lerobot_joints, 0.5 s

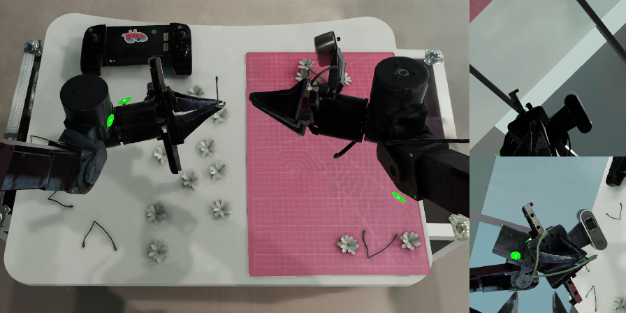R joints 14 95 46 33 -56 57, 359 -51 249, 31 94 -16, 26 -25 -93, 23. L joints -19 117 51 59 55 -129, 384 9 195, 27 -96 -7, 70 14 70, 4. Camera 0 -4 845, 42 -2 -91, -2 -100 1
{"right_j1.pos": 13.7, "right_j2.pos": 94.9, "right_j3.pos": 46.2, "right_j4.pos": 33.4, "right_j5.pos": -55.5, "right_j6.pos": 57.3, "right_grip.pos": 25, "left_j1.pos": -19.3, "left_j2.pos": 116.7, "left_j3.pos": 51.2, "left_j4.pos": 58.8, "left_j5.pos": 54.8, "left_j6.pos": -128.9, "left_grip.pos": 4}

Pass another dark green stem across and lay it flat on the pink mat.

{"right_j1.pos": 14.8, "right_j2.pos": 96.3, "right_j3.pos": 47.3, "right_j4.pos": 38.1, "right_j5.pos": -54.4, "right_j6.pos": 60.1, "right_grip.pos": 24, "left_j1.pos": -21.1, "left_j2.pos": 117.0, "left_j3.pos": 50.8, "left_j4.pos": 63.8, "left_j5.pos": 51.5, "left_j6.pos": -134.6, "left_grip.pos": 0}
